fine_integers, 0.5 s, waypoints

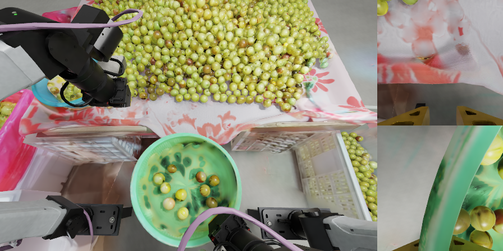R 2 -66 492, 22 26 -94, 73 60 33, 8. L 298 198 544, 25 2 -97, 1 -100 -1, 18. Camera 54 2 923, 42 1 -91, 2 -100 -1
174,-6579,49184,12761,27297,5134,787,29845,19834,54440,-31027,-79,-3862,1830

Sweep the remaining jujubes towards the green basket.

6314,-11040,53244,13432,25955,4457,0,29845,19834,54440,-31027,-79,-3862,1802
